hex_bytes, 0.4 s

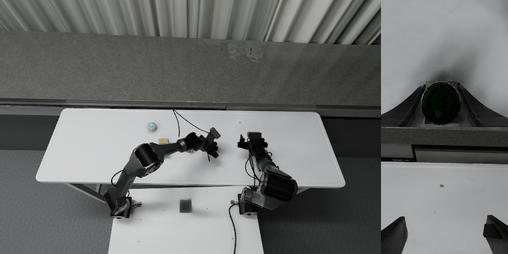R 304 928 487, 0 47 88, 100 0 0, 69. L 129 992 456, 51 81 29, 55 -5 -84, 29. Camera 1029, 0 86 51, 100 0 0

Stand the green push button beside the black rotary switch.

8008008008008008004BF80C8027FA800800800DB7
